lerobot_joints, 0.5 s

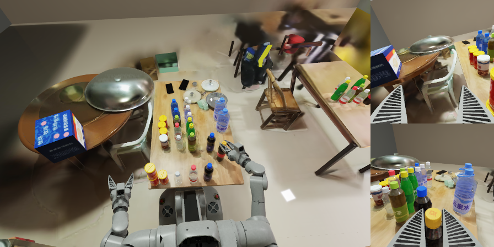R joints -96 -11 19 -131 -2 -52 42, 584 -259 226, 85 34 -40, 37 -93 0, 36. L joints 158 28 -35 -160 -36 26 25, 382 405 270, 90 23 -36, 13 -95 -27, 118. Camera -74 28 1301, 62 -3 -78, -7 -100 -3
{"right_j1.pos": -95.6, "right_j2.pos": -11.0, "right_j3.pos": 18.9, "right_j4.pos": -131.2, "right_j5.pos": -1.8, "right_j6.pos": -51.8, "right_j7.pos": 42.3, "right_grip.pos": 30, "left_j1.pos": 157.9, "left_j2.pos": 27.6, "left_j3.pos": -35.0, "left_j4.pos": -160.4, "left_j5.pos": -35.9, "left_j6.pos": 26.5, "left_j7.pos": 25.5, "left_grip.pos": 99}

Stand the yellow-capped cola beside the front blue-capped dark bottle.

{"right_j1.pos": -94.2, "right_j2.pos": -11.5, "right_j3.pos": 19.6, "right_j4.pos": -134.0, "right_j5.pos": -1.4, "right_j6.pos": -55.7, "right_j7.pos": 43.0, "right_grip.pos": 24, "left_j1.pos": 157.9, "left_j2.pos": 27.6, "left_j3.pos": -35.0, "left_j4.pos": -160.4, "left_j5.pos": -35.9, "left_j6.pos": 26.5, "left_j7.pos": 25.5, "left_grip.pos": 99}
